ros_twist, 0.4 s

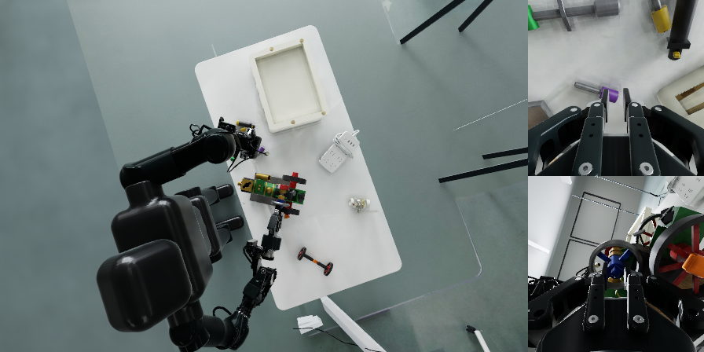R 367 -5 197, 52 86 1, 23 -13 -96, 24. L 352 279 62, 31 -6 -95, 58 80 14, 20. Camera 334 84 1414, 1 4 -100, 95 -32 0

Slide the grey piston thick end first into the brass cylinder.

right_twist: {linear: {x: 0.000, y: 0.000, z: 0.000}, angular: {x: 0.00, y: 0.00, z: 0.00}}
right_gripper: {position: 0.020}
left_twist: {linear: {x: -0.032, y: -0.034, z: -0.005}, angular: {x: 0.05, y: -0.01, z: -0.71}}
left_gripper: {position: 0.021}
